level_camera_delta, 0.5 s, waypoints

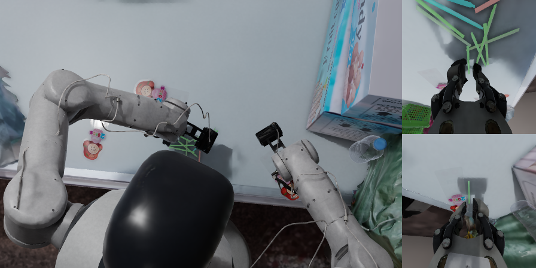R 262 1685 168, 10 99 7, 85 -12 52, 14. L -80 1725 262, 0 100 0, -44 0 -90, 13. Camera 1737, 0 99 15, 100 0 0

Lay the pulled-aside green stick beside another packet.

R500500500500500500501 L500501500500500500492
